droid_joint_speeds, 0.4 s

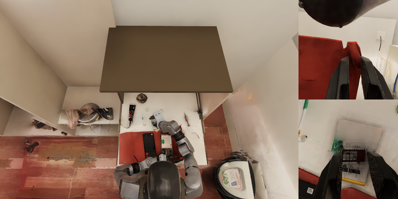R joints -68 -11 24 32 61 73 -27, 371 -1 26, 42 24 -87, 45 -89 -3, 30. L joints -27 26 -75 3 -33 -37 -16, 134 -123 108, 10 -95 29, -99 -8 8, 12. Camera 56 59 1055, 43 -1 -90, -1 -100 1

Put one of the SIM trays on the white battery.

[0.02, 0.01, 0.06, 0.05, -0.05, -0.09, 0.08, 0.67, 0.00, -0.01, 0.00, 0.02, -0.01, -0.01, -0.01, 1.00]
